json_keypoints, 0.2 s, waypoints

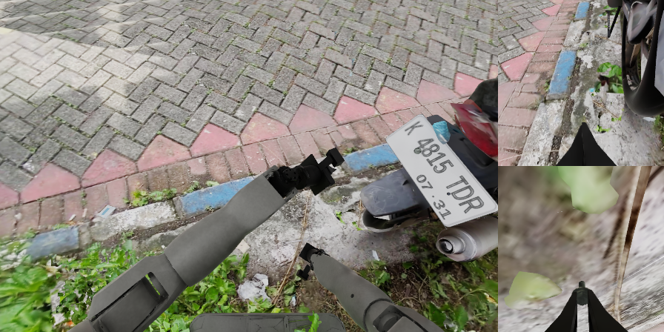R 429 -208 34, 41 2 -91, 49 84 24, 9. L 552 -196 528, 41 -81 -42, -91 -40 -11, 0. Base. Camera 162 61 1172, 54 0 -84, 0 -100 0
{"right": {"points": [378.9, -209.8, 143.0, 421.5, -220.1, 30.3, 435.6, -195.8, 37.2]}, "left": {"points": [502.6, -99.2, 578.9, 542.5, -200.2, 526.9, 560.7, -192.3, 529.2]}, "base": [0.0, 0.0, 0.000]}

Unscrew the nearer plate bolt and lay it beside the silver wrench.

{"right": {"points": [387.1, -206.1, 146.9, 433.9, -212.0, 36.2, 443.5, -195.2, 41.2]}, "left": {"points": [502.5, -99.3, 577.3, 542.4, -200.3, 525.4, 560.6, -192.3, 527.7]}}
